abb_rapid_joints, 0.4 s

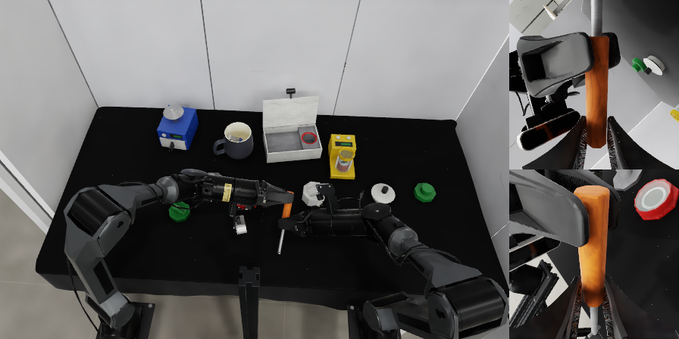R joints 16 66 -27 79 47 -62, 190 -83 138, 24 84 -49, 51 -54 -68, 16. L joints -38 98 -54 75 -55 87, 234 -82 178, -1 -98 -20, 70 13 -71, 15. Camera -243 -19 961, 58 1 -81, 2 -100 0
T_ROB_R: MoveAbsJ [16.3,66.5,-26.6,78.8,47.5,-62.4], vmax, fine, tool0;
T_ROB_R: g_MoveTo 15.8;
T_ROB_L: MoveAbsJ [-37.6,98.1,-54.4,74.8,-54.8,86.7], vmax, fine, tool0;
T_ROB_L: g_MoveTo 15.3;

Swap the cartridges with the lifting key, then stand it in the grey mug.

T_ROB_R: g_MoveTo 7.4;
T_ROB_L: g_MoveTo 2.1;
